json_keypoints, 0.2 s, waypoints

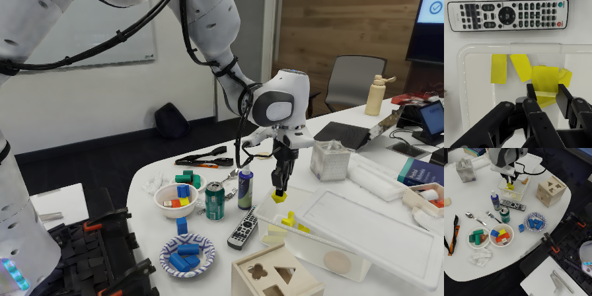R 647 -16 153, -3 0 -100, 88 47 -3, 30. Camera 142 -521 628, 46 77 -44, 86 -51 -1
{"arm": {"points": [650.2, -15.6, 272.7, 625.0, -27.6, 153.4, 668.9, -4.5, 152.1]}}

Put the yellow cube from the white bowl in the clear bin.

{"arm": {"points": [656.7, -15.5, 211.1, 647.2, -20.3, 91.1, 665.2, -10.8, 91.0]}}
